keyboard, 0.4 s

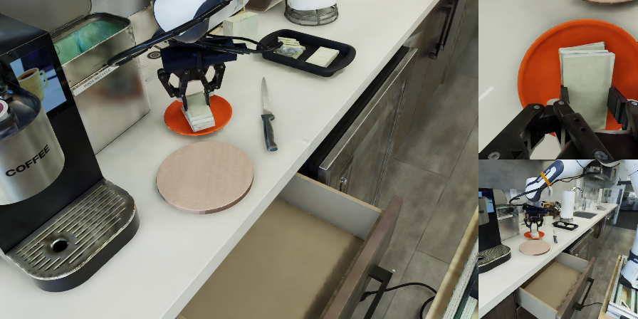R -118 545 767, 1 100 0, -97 1 -24, 44. Camera 790, -3 68 73, 100 5 0

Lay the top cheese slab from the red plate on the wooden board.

> d8 r26 s52 e12 x40
